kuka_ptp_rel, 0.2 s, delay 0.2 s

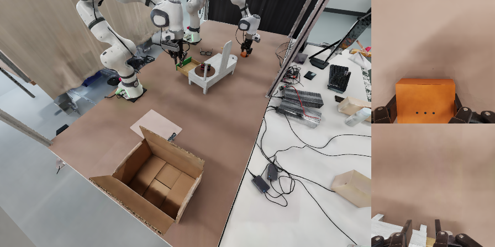R joints -2 -34 33 -148 20 118 105, 322 -325 272, 0 0 -100, -100 -1 0, 36. L joints -8 36 5 -111 -3 146 -56, 619 498 7, 0 0 -100, 81 -58 0, 71. Camera 853 -1111 864, -31 50 -81, 86 51 -2

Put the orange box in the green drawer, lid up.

R: GRIP(35.9)
L: PTP_REL {A1 -0.20, A2 -2.92, A3 0.16, A4 -0.68, A5 0.29, A6 -2.27, A7 -0.09}
L: GRIP(30.4)
